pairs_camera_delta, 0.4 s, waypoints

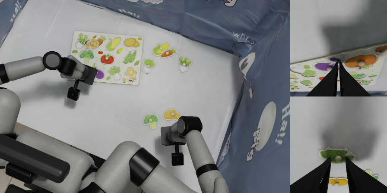R 109 163 1263, 0 27 96, -100 6 -2, 30. L -232 -87 1335, 9 5 99, -92 -37 10, 3. Camera 1278, 1 -29 -96

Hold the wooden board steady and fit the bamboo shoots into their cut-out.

R: position x=+0 y=-1 z=+5 rotation rx=+0.3 ry=-0.1 rz=+0.4 grip=-1 | L: position x=+1 y=+3 z=+6 rotation rx=-0.4 ry=+0.1 rz=+0.2 grip=+1
